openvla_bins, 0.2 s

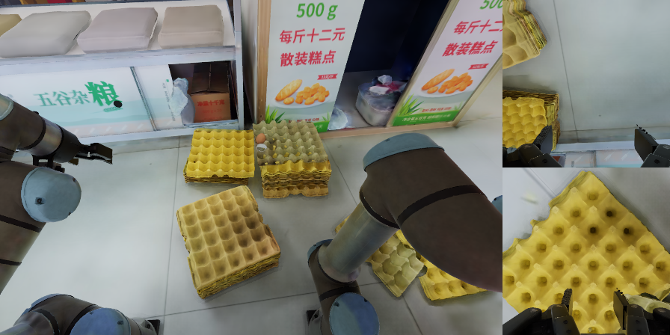R 711 236 791, -5 57 82, -59 65 -48, 48. L -433 -18 679, -1 24 97, -100 5 -2, 87. Camera 920, 0 -67 -74

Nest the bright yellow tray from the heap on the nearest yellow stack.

123 135 142 128 126 129 140 128 128 128 128 128 128 254
